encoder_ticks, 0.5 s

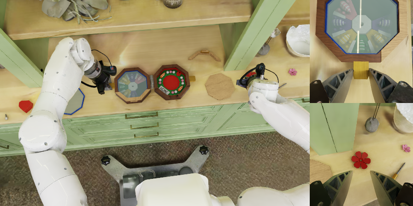R joints -43 -12 27 -109 115 28 -60, 487 -434 279, 53 -34 -78, -32 -93 18, 35. L joints 7 -63 7 -42 -20 10 -76, 557 186 235, -1 -26 -97, -100 1 1, 26. Camera 89 35 1233, 34 -4 -94, -11 -99 0
1564,1916,2352,805,3357,2368,1368,35,2126,1330,2128,1571,1816,2163,1183,26

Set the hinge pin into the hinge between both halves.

1533,1849,2361,891,3412,2063,1183,34,2126,1330,2128,1571,1816,2163,1183,0
